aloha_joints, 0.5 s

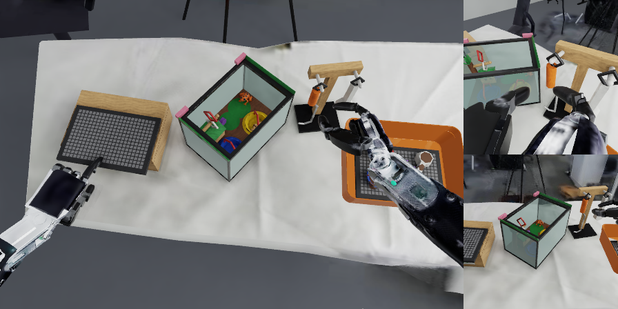R joints -55 -58 63 -88 -63 22 -25, 484 -163 173, 64 66 -40, 71 -70 -1, 31, tips 20 0 148, 13 52 147, 0 30 93, -13 21 91, -33 33 92. L joints 3 73 -29 -108 -41 22 15, 343 300 57, 65 -41 -64, 54 -34 77, 73, tips 19 -11 149, 28 79 137, 28 31 78, 40 30 74, 52 31 72. Camera 143 -19 770, 37 5 -93, 12 -99 0
[0.046, 1.281, -0.510, -1.876, -0.714, 0.383, 0.258, 0.78, 0.019, -0.011, 0.149, 0.028, 0.079, 0.137, 0.028, 0.031, 0.078, 0.040, 0.030, 0.074, 0.052, 0.031, 0.072, -0.964, -1.008, 1.102, -1.544, -1.100, 0.386, -0.433, 0.32, 0.020, 0.000, 0.148, 0.013, 0.052, 0.147, 0.000, 0.030, 0.093, -0.013, 0.021, 0.091, -0.033, 0.033, 0.092]

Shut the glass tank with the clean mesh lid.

[0.075, 1.309, -0.493, -1.905, -0.696, 0.390, 0.268, 0.81, 0.019, -0.011, 0.149, 0.028, 0.079, 0.137, 0.028, 0.031, 0.078, 0.040, 0.030, 0.074, 0.052, 0.031, 0.072, -0.946, -1.039, 1.099, -1.584, -1.106, 0.380, -0.445, 0.39, 0.020, 0.000, 0.148, 0.013, 0.052, 0.146, 0.000, 0.030, 0.093, -0.013, 0.021, 0.091, -0.033, 0.033, 0.092]
